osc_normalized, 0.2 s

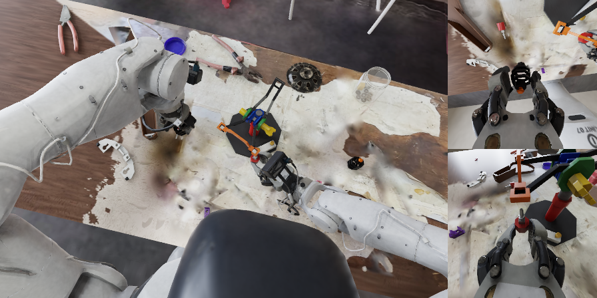R 404 -18 86, 45 84 -30, 88 -47 1, 26. L 409 198 225, 2 -3 -100, -19 -98 2, 40. Camera 159 27 868, 31 7 -95, 22 -98 0

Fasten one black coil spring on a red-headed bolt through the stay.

[0.012, 0.024, 0.013, 0.011, -0.020, 0.026, 1.00, 0.000, 0.000, 0.000, 0.000, 0.000, 0.000, 1.00]
